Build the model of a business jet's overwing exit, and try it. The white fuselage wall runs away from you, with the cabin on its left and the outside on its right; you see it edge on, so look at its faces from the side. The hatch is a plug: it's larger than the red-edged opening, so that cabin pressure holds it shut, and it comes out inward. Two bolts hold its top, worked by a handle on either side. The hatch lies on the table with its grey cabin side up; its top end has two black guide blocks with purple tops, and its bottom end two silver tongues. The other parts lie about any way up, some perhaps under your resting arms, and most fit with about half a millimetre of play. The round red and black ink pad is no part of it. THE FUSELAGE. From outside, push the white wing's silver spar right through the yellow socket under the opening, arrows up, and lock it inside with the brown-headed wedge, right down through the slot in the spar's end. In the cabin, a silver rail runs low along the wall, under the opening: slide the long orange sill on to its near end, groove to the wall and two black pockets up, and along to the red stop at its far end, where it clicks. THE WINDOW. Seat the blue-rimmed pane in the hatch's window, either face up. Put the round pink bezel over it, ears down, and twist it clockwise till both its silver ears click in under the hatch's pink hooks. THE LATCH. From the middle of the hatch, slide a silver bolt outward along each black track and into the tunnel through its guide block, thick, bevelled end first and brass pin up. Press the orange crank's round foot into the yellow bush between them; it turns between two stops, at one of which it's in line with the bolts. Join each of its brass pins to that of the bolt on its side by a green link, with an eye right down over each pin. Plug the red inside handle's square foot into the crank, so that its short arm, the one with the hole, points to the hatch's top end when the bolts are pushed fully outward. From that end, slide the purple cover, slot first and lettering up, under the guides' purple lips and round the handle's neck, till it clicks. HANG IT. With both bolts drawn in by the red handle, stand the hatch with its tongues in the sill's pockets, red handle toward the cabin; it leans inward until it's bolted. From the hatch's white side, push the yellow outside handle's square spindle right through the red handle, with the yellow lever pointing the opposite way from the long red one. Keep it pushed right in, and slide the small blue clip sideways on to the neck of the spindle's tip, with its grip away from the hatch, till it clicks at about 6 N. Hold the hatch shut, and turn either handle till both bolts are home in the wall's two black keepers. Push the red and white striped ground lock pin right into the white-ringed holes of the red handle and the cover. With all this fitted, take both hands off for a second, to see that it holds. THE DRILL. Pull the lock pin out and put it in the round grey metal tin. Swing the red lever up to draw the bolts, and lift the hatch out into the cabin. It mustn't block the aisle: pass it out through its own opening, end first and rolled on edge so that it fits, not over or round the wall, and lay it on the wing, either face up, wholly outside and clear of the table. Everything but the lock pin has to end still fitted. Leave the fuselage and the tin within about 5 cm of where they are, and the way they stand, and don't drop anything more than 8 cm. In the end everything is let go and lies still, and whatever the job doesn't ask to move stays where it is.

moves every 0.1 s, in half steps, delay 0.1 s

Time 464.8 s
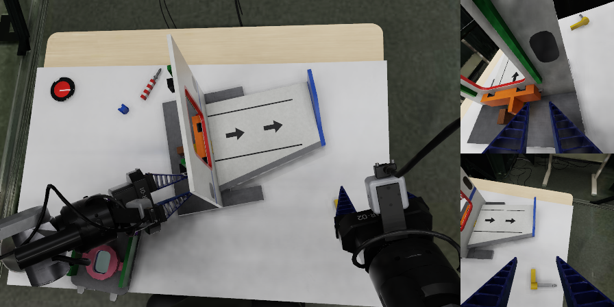C577 R527665273483566574598501522058e557576172 L453697279583541538522539411030e354623221

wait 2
L485498487482484509500
L471496475467468518500
L472486465463464518500
L472484467463464518500
L468486470463464518500
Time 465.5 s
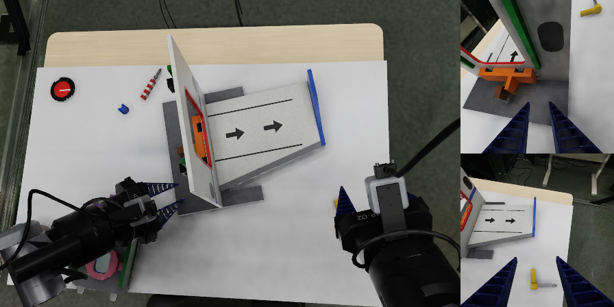C577 R527665273483566574598501522058e557576172 L448698275570557543535525410030e351621215

L471486471465464518500
L473486471465464518505
L472488469463464518505
L471488471463462518500
L471488471463462518500e554528489
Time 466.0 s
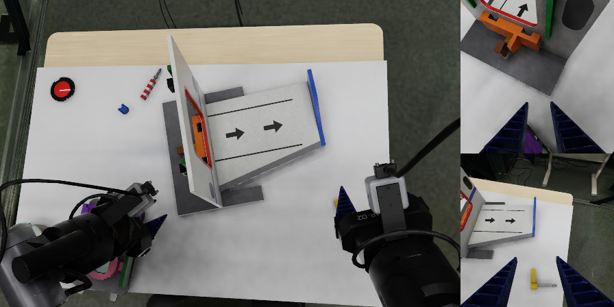C577 R527665273483566574598501522058e557576172 L437696266540584537564503423034e356624208

L471488471463464518500e560528497
L471490471463464518500
L469488474465464520500
L469488476465464520500
L469492474463464520505
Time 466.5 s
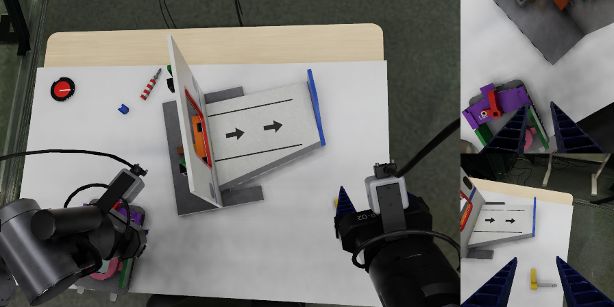C577 R527665273483566574598501522058e557576172 L428693257514598514586494450034e369630211

L469492474463462520505
L469492474463462520500e442464655
L453492482465468524500
L470494496483484515500
L490498501496498506500e495490526
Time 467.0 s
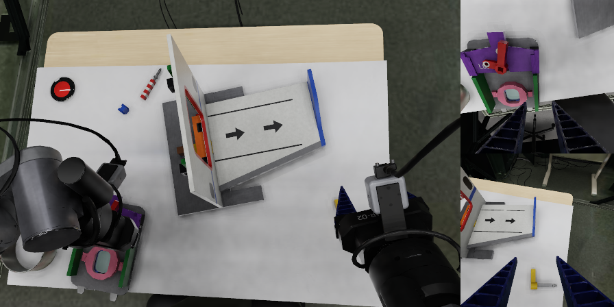C577 R527665273483566574598501522058e557576172 L421691249499599483598498482039e367627233

Le497494514
hold
hold
hold
L500526498500500500492
L498548494500500500492
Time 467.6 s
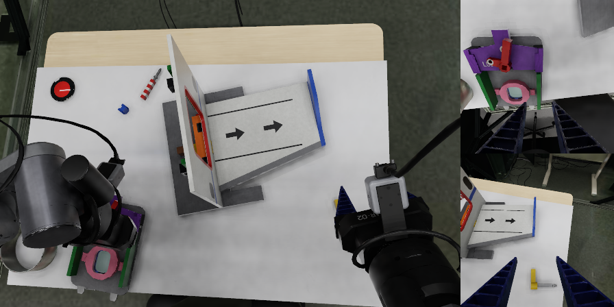C577 R527665273483566574598501522058e557576172 L420691249497598483598499482038e366626236

L496536492498500502494
L496530492498500502489e487486521
L500534494500500500489e485484527
L492534496500502502494
L498520496
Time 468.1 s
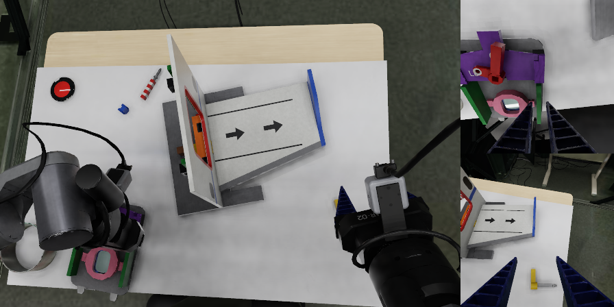C577 R527665273483566574598501522058e557576172 L420701248497598482598500482022e365624238

L500516498
L502518498e497494510
L500518496e495492514
L496510500
L500510498
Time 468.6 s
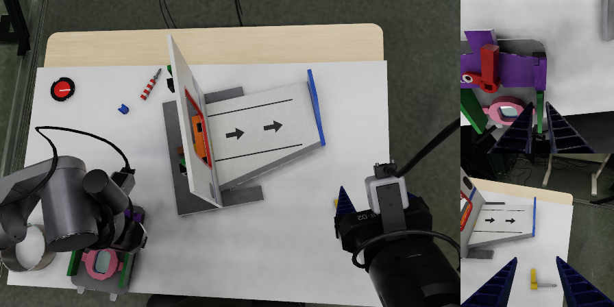C577 R527665273483566574598501522058e557576172 L420705247497598482598500482021e365623239

L500512498
L500514498
L502514496
L502508496e498496506
L502502496e496496508
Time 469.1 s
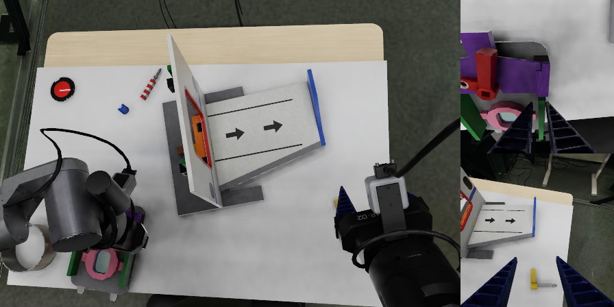C577 R527665273483566574598501522058e557576172 L419708247497598482598500482021e365624240

hold
hold
hold
hold
L502500500500500500480
L502500500500500500480
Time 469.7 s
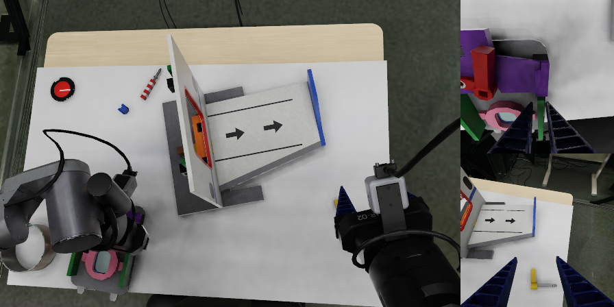C577 R527665273483566574598501522058e557576172 L419708247497598482598500482016e365623240

L500500500500500500491
L500500500500500500494
L500500500500500500494
L500500500500500500494
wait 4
L500468500
L500436500
L506420508
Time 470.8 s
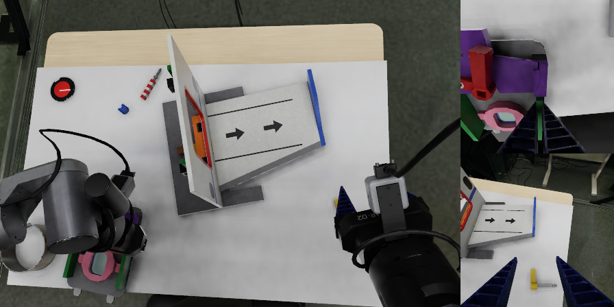C577 R527665273483566574598501522058e557576172 L419706246496598481598501482008e364623241

L507420512
L511440517513508487494e465468528
L515460523525516475494e445460515
L515470521529522471494
L519474523529522471494
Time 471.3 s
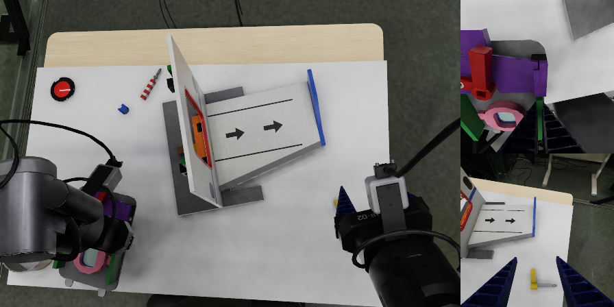C577 R527665273483566574598501522058e557576172 L421689250507600493596492475008e355616244

L519476521529520471494
L519476523529520471494
L517476521527520471494
L517478523527520471494
L517478523529520471494
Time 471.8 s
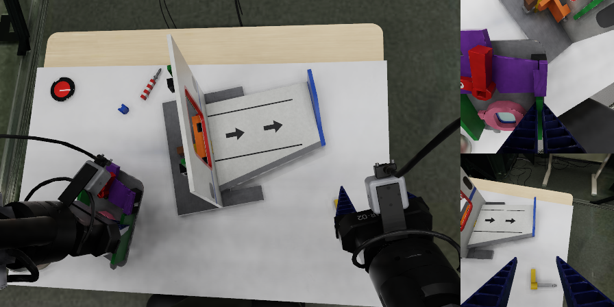C577 R527665273483566574598501522058e557576172 L427684258534593515585477453008e342607237

L517476523529520471494
L517476523529520471494
L515478527529518471494
L513480527529518473494
L513478527529518473494
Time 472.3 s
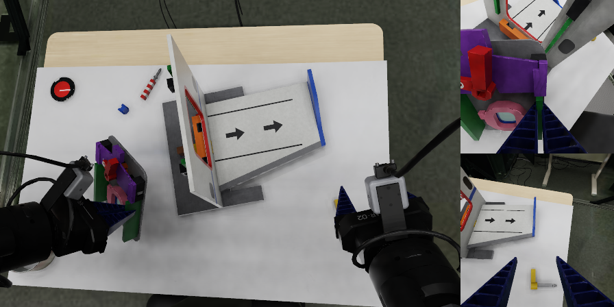C577 R527665273483566574598501522058e557576172 L432677265562573529567471431008e332598229

L513478527529520471494
L512480529529520473494
L511482527529518473494
L516478529529520471494
L515480527529520471494
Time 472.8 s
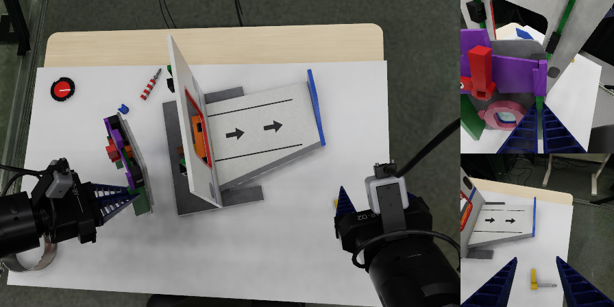C577 R527665273483566574598501522058e557576172 L437671272583545531545476414008e331597228

L516478529531520472494
L518478529531520472494
L518478529531520470494
L517484527529518471494
L519492525529518473494
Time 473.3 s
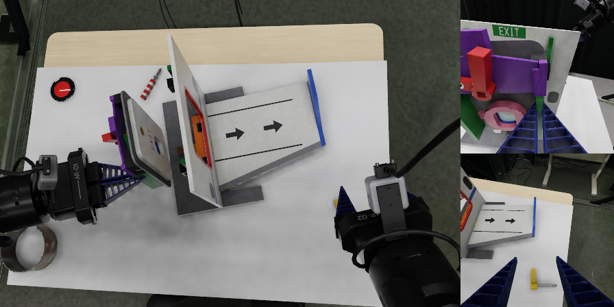C577 R527665273483566574598501522058e557576172 L442665279597513522524492403008e338605233

L533514522517510485494e556542537
L545534522e552536529
L532522506
L512504501
L500500502
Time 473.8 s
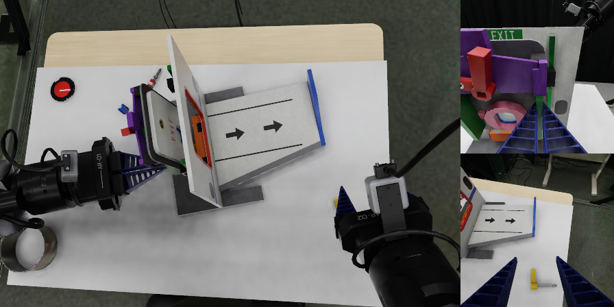C577 R527665273483566574598501522058e557576172 L449668283598502517517499402008e348614239

hold
hold
L502496500
L502496500
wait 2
L508498500
L512500499
L512502501
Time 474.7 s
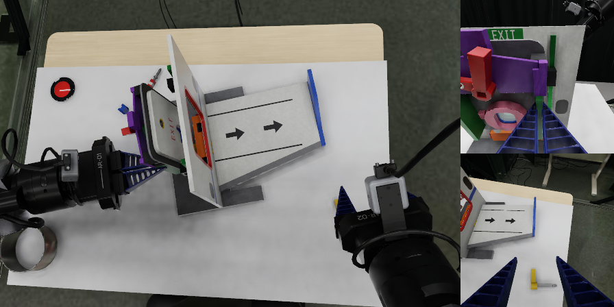C577 R527665273483566574598501522058e557576172 L449668283598502517517499402008e349614239

L510504501
L512504501
L512504499
L512504501
L512506501
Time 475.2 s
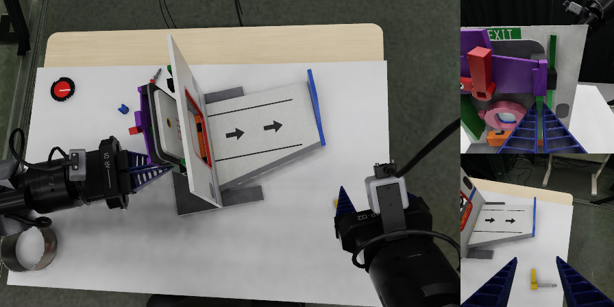C577 R527665273483566574598501522058e557576172 L452668283598502517517499402008e350615239

L510504501
L506504500
L504506500
L504504500
hold
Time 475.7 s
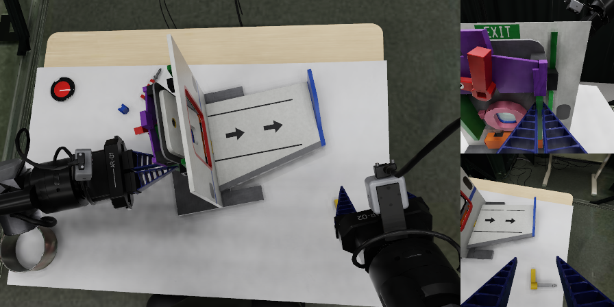C577 R527665273483566574598501522058e557576172 L454669283598502517517499402008e352616240

hold
hold
L502502500502502498494
L504504498
L502508498
L502510498
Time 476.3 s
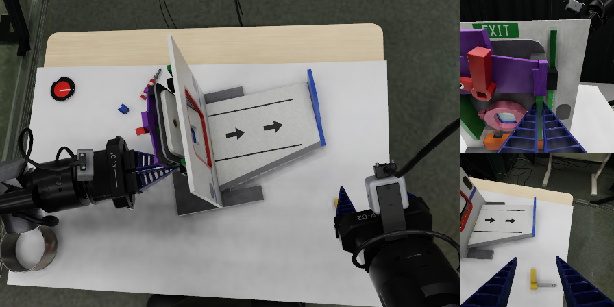C577 R527665273483566574598501522058e557576172 L454670283599501517517500401008e353617240

L500510498
L500510498
L500510500
L500512500
L500512500
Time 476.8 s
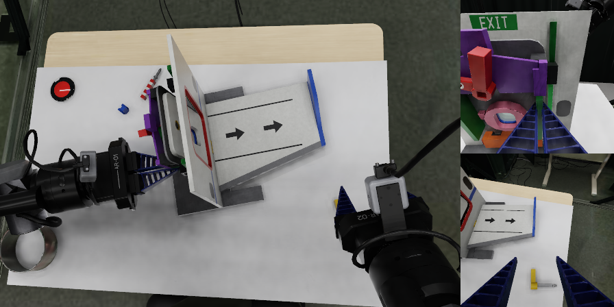C577 R527665273483566574598501522058e557576172 L454672283599501517517500401008e355618240

L500510498
L500506498
hold
hold
hold
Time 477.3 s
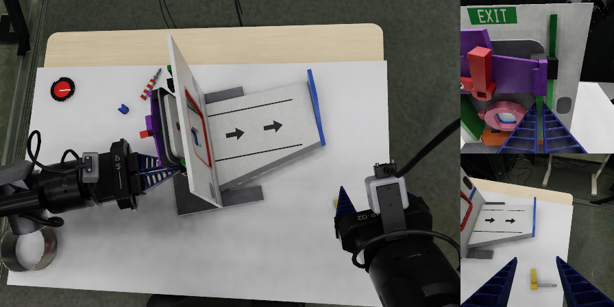C577 R527665273483566574598501522058e557576172 L454674283599501517517500401008e357619240

hold
L494502498502500494494
L490504499501500488494
L488506499501500488494
L490506499501500488494
L488506499501500488494
L488506499501500488494
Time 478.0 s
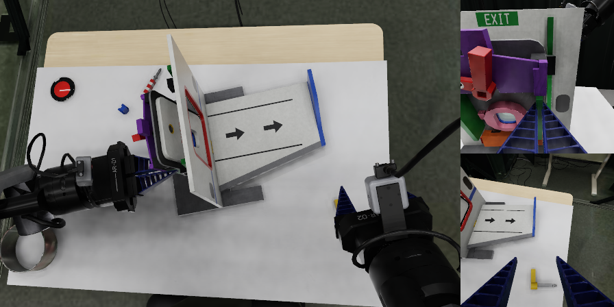C577 R527665273483566574598501522058e557576172 L452675282598491516516501401008e363622240

L494504500500498494494
hold
hold
hold
hold
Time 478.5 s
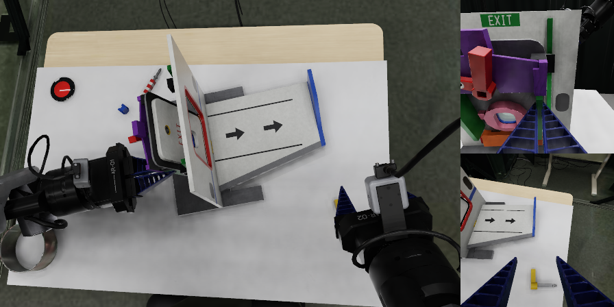C577 R527665273483566574598501522058e557576172 L451675282598488516516500401008e368624240

L498500500500500500514
L498500500500500500508
L498502500500500500505
hold
L498504502
hold
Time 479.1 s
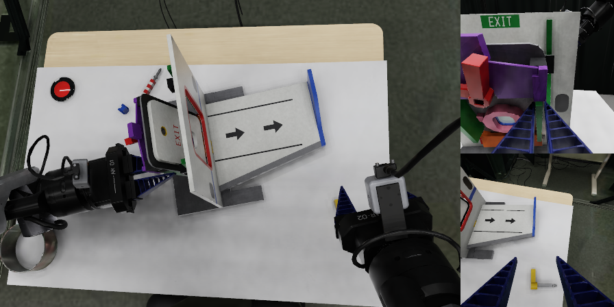C577 R527665273483566574598501522058e557576172 L451675282598487516516500401016e368624240

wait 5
L482502497
L462506494
L452510492
L458510492
L468508494
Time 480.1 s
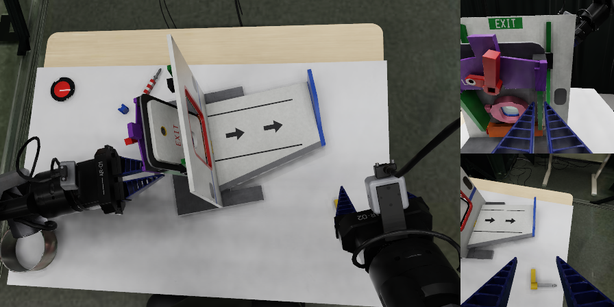C577 R527665273483566574598501522058e557576172 L445676282598487516516500401016e367624240

L480506495
L484506495
L484502493
L484504493
L484504495
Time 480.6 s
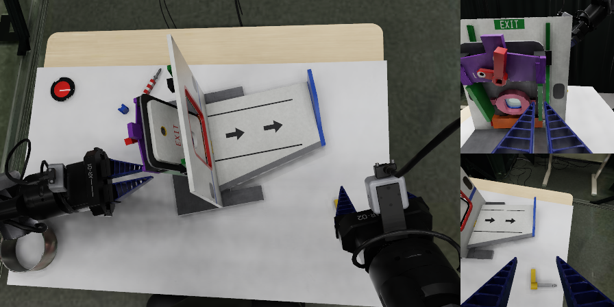C577 R527665273483566574598501522058e557576172 L440676281598487516517500401016e367624240

L482506495
L484506495
L490504495
L494502496
hold
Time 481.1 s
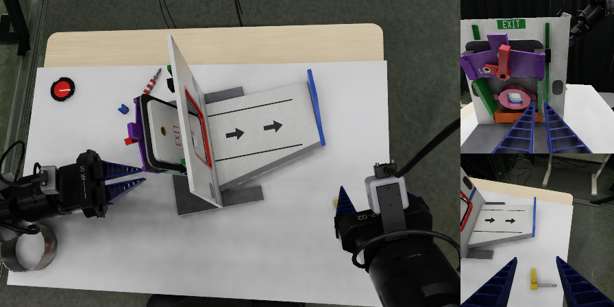C577 R527665273483566574598501522058e557576172 L436677280598487517517500401016e367624240

hold
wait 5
L489478523516496499500
L478454545532490498500
L471442562538486498506
L475440561538486498506
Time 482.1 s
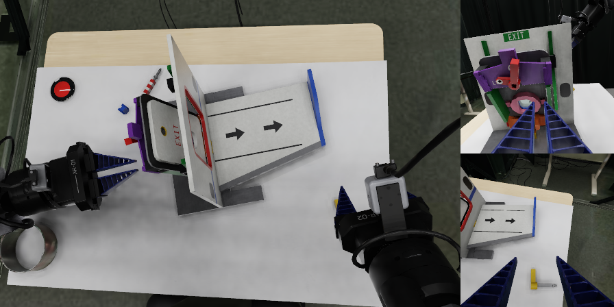C577 R527665273483566574598501522058e557576172 L433672285597485518520514403016e364623240

L486464539522492499500
L497486516506496500500
L500498504
hold
hold
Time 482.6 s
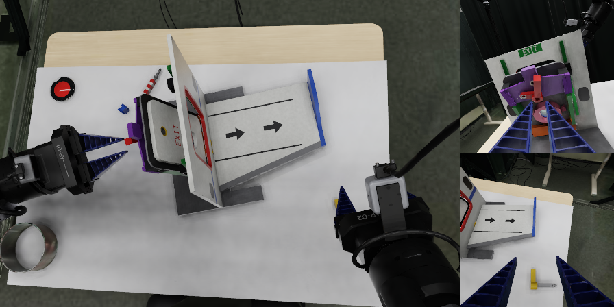C577 R527665273483566574598501522058e557576172 L431666291596482520525526407021e360620241

hold
hold
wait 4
L512496503504498500500
L524494505506496502500
L522492503
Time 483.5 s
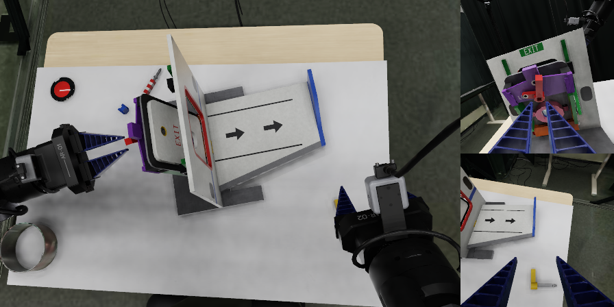C577 R527665273483566574598501522058e557576172 L432666292596482522526528408021e360620241

L516492501
L516496503
L516496503
L512496501
L514494501
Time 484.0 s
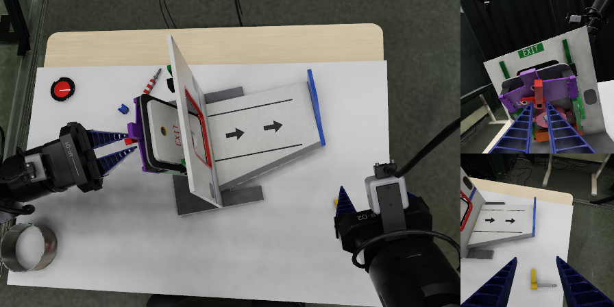C577 R527665273483566574598501522058e557576172 L435665293596482523527529408021e359620240

L516494503
L516494503
L516494503
L512494501
L506494502
